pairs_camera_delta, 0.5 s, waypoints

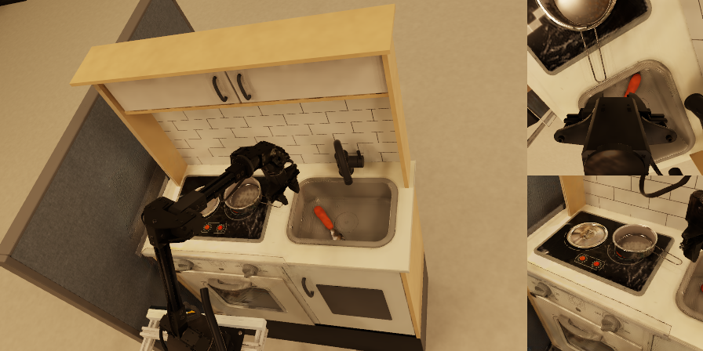R 56 42 1084, 32 57 76, 64 -71 27, 31. Camera 931, -32 -57 -75

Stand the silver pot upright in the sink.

position x=-46 y=-4 z=+16 rotation rx=-3.5 ry=-6.0 rz=-7.8 grip=+1
